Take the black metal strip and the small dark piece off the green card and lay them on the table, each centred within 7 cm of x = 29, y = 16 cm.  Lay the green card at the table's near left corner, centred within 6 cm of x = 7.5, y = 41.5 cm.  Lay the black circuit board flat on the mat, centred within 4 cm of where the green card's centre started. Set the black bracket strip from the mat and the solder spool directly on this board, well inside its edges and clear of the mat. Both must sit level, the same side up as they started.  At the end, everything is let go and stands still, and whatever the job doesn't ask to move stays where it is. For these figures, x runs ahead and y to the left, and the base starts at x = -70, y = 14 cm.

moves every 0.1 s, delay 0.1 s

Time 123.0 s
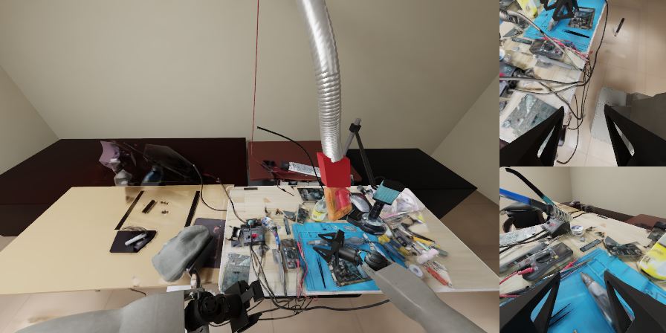C539 R576690350423531555558501581069e639634221 L507678290565572524534500406063e375605242 E500538

R475500523502495501500
R467499527501495501500
R461501534500496499500
R456498538499497498500
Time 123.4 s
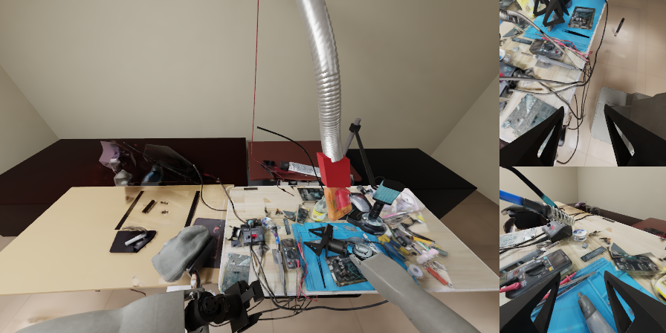C539 R566692358419531550553501585069e632638230 L507678290565572524534500406063e375605242 E500538

R454498539498497497500
R454498540498497496500
R456500537499495496500
R457500535499493497500
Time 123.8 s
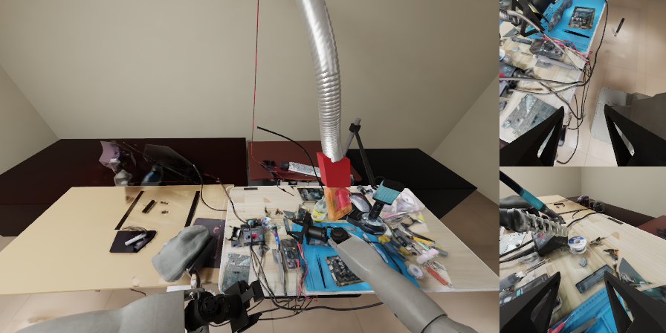C539 R549693371419538545549501587069e621642245 L507678290565572524534500406063e375605242 E500538

R464501527499491498500
R471502522500490498500
R478504513501487499500
R483506508501485500500
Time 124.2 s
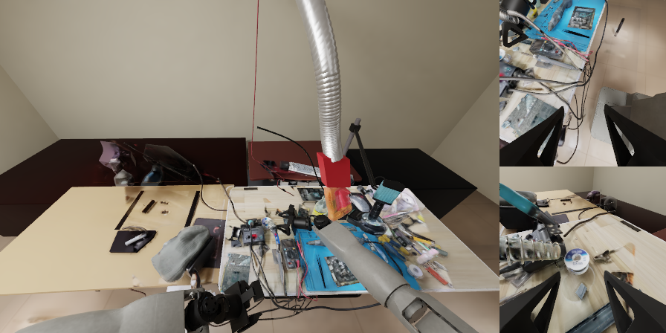C539 R535695379415541532536501593069e610641261 L507678290565572524534500406063e375605242 E500538

R488505506501488500500
R490504506501491500500
R492500504501495501500
R494499503
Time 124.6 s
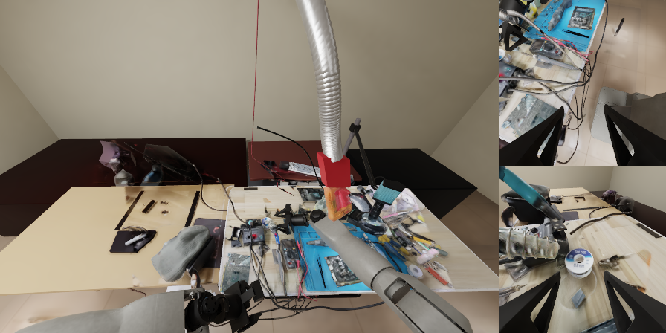C539 R533698380411542519522501598069e604638269 L507678290565572524534500406063e375605242 E500538

R495499501
R497501499
R496500499
R497501499
R498501499
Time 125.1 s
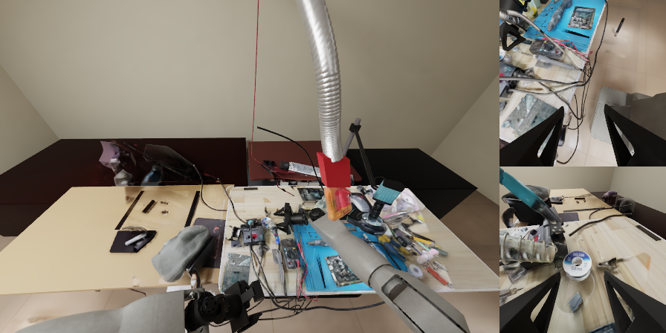C539 R532697381411541519521500598069e603638271 L507678290565572524534500406063e375605242 E500538

R499502499
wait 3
R495503500500498500500
R490504500500496500500
R483507500499493500500
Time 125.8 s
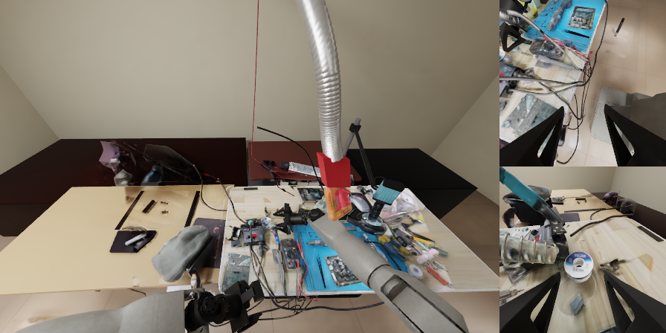C539 R531698380410541517519500598069e602638272 L507678290565572524534500406063e375605242 E500538

R480504502500492500500
R481502504501493500500
R484502504501494500500
R492502503500497500460
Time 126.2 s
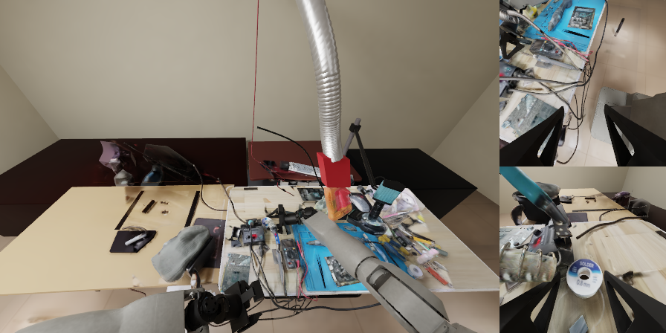C539 R524700379409541508509501600069e595636277 L507678290565572524534500406063e375605242 E500538

R498501502500499500460
R501500501500500500460
R502501501500500500460
R503502501500500499460
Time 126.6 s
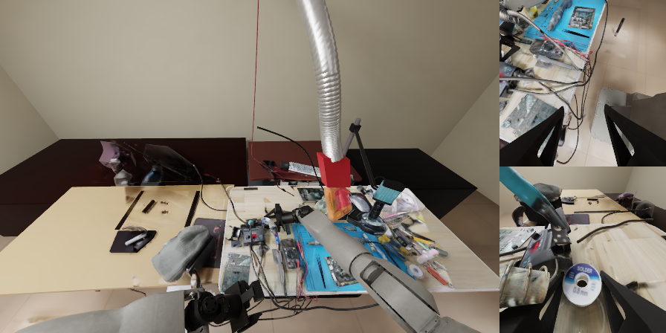C539 R521700380409540506507501600057e592636279 L507678290565572524534500406063e375605242 E500538

R502501501
R502501500
R502501501
hold
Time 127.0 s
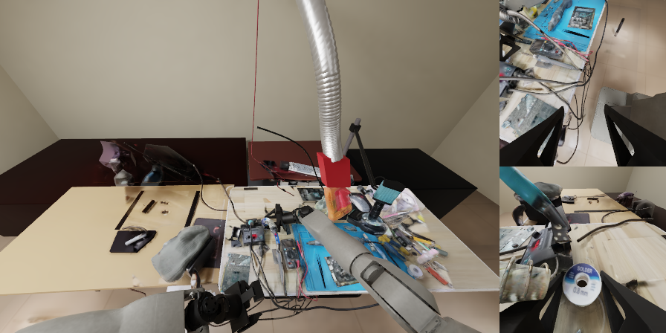C539 R522700380409541506507500600057e593636279 L507678290565572524534500406063e375605242 E500538

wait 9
R504500498500503500490
R507498497500507500490
R513497493500510500490
R517496490500512501490
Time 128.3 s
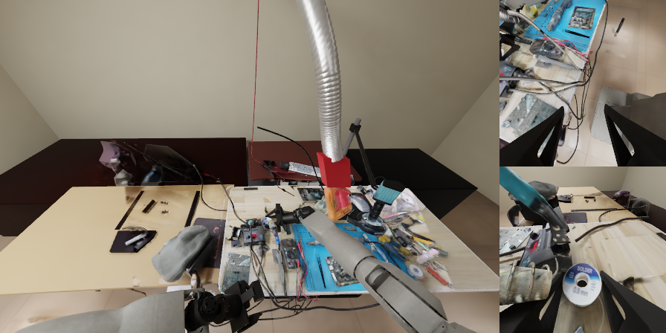C539 R523699380410542511513500599057e596637275 L507678290565572524534500406063e375605242 E500538

R521496488500514501490
R522496487499515500490
R524495484499516500490
R527493482500517501490
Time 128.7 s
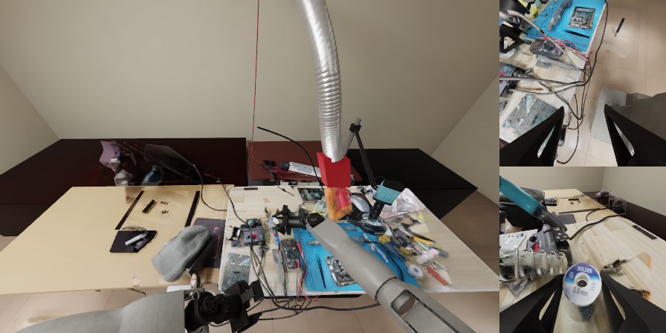C539 R530695378414542530533500594057e608641261 L507678290565572524534500406063e375605242 E500538

R534490477501516503490
R538492474500514503490
R527498480500509502490
R527498480501506502490
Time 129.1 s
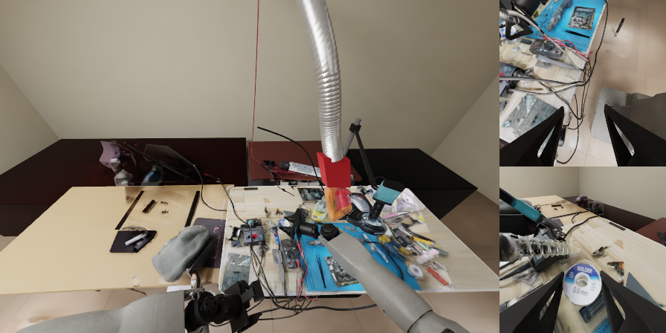C539 R544690371422538549553500585057e618643244 L507678290565572524534500406063e375605242 E500538

R534490481503506504490
R541486474504506505490
R549495468501505502490
R551502463499504499490
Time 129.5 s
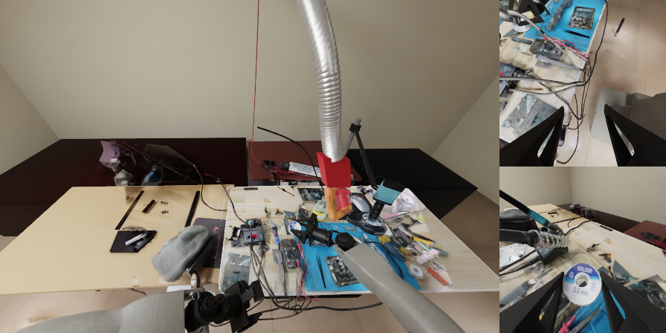C539 R556685364424531557560501580057e627641232 L507678290565572524534500406063e375605242 E500538

R548503461498502497490
R544503461497501497490
R544505462496500496490
R543505462497500496490
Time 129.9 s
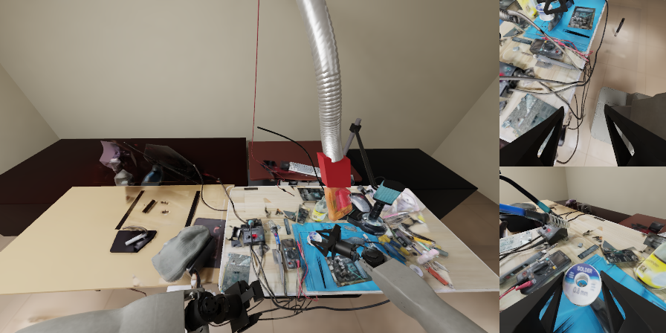C539 R576685351427536559563501578057e640633218 L507678290565572524534500406063e375605242 E500538

R543505463498500497490
R540505464
R538508464497500498490
R536509465497500498490
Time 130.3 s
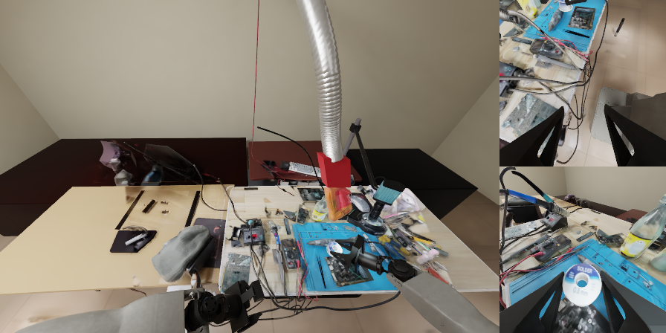C539 R591685340429538559564500577057e650624209 L507678290565572524534500406063e375605242 E500538

R536508466
R531510471
R526513476
R517515484
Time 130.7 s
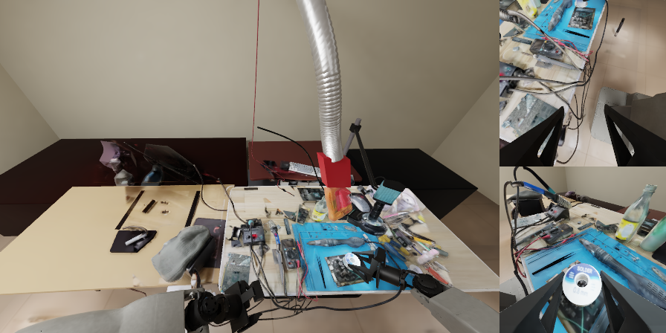C539 R607687327429541558563500578057e657614201 L507678290565572524534500406063e375605242 E500538

R510514492
R503515497
R500515500
R498510500
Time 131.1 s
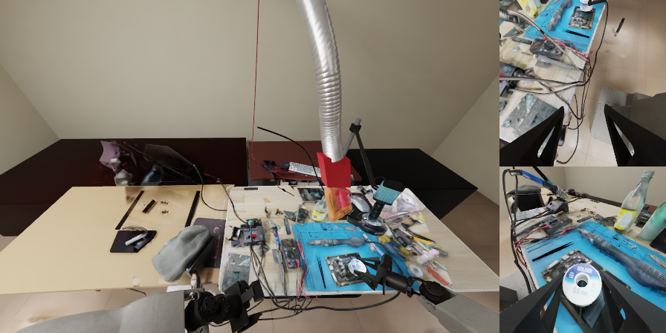C539 R611692325430541558564500577057e657613200 L507678290565572524534500406063e375605242 E500538

R500504501
hold
hold
hold
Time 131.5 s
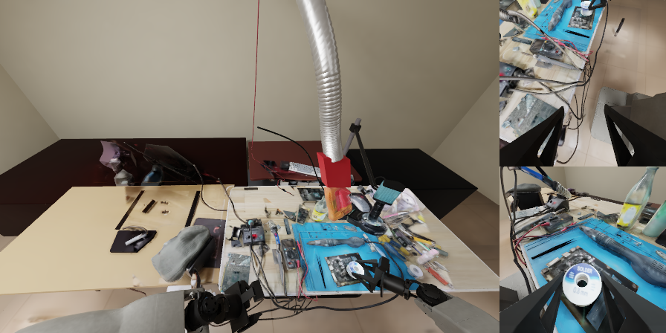C539 R610695324429541558564501577057e656615200 L507678290565572524534500406063e375605242 E500538

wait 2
R499502502500500499490
R498504503
R498508503
R499510502501501499490
R499512500
